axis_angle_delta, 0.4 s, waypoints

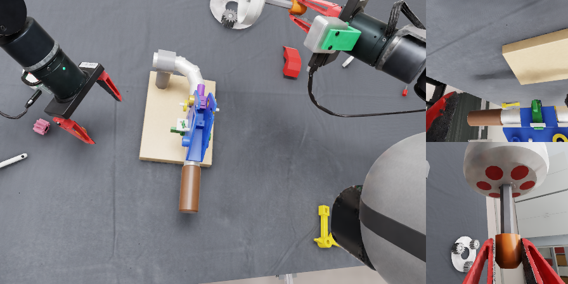R 491 -70 337, 72 60 -34, 49 -9 87, 20. L 395 242 134, -30 -53 -79, 87 -50 0, 90. Camera 153 198 700, 31 -25 -92, -10 -97 24

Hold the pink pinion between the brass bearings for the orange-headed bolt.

right position: 0.3 -0.3 0.1; rotation: 0.25 -0.21 0.95 0.3; gripper: 0.0
left position: 1.2 7.6 -3.9; rotation: 0.88 -0.47 0.01 18.7; gripper: 9.1
